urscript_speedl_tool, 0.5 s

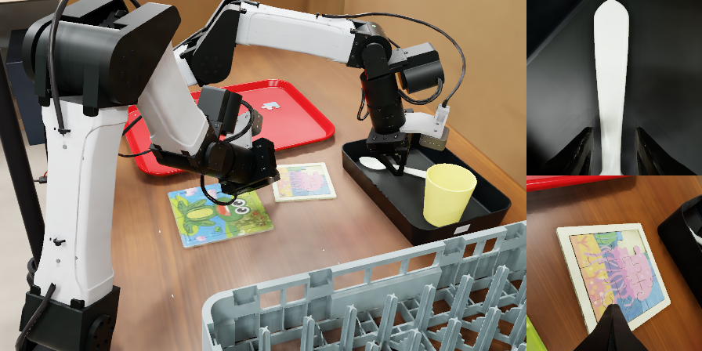R 20 529 749, 59 59 55, 79 -55 -26, 0. L 251 548 811, 33 94 -1, -36 12 -93, 29. Camera 570, 0 58 82, 100 0 0

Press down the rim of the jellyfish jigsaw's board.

speedl(in_tool([-0.004, -0.002, 0.002, 0.00, 0.00, 0.00]), a=5) # right
rq_move(255) # right
speedl(in_tool([0.020, -0.010, -0.041, 0.01, 0.07, -0.01]), a=5) # left
rq_move(174) # left
